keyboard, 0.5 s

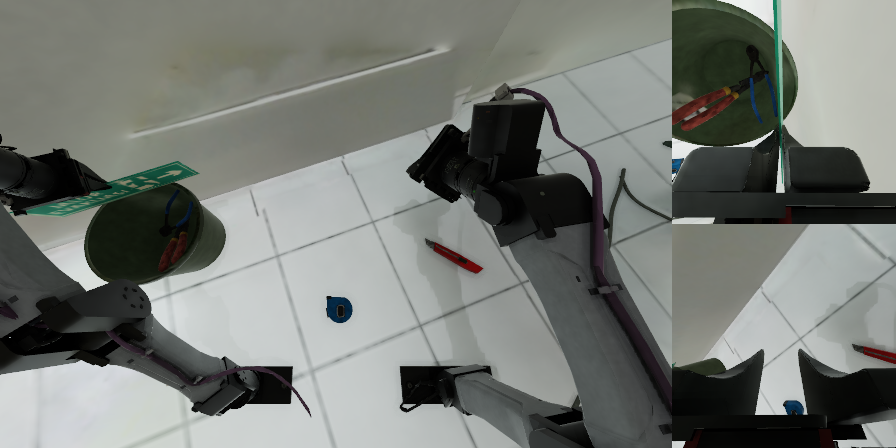R 164 436 273, -10 68 73, 85 44 -29, 44. L -454 428 241, -25 93 26, -34 -34 88, 2. Camera 696, -1 93 36, 100 1 0

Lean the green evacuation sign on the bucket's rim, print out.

L> a4 r1 w11 i2 j1 z21
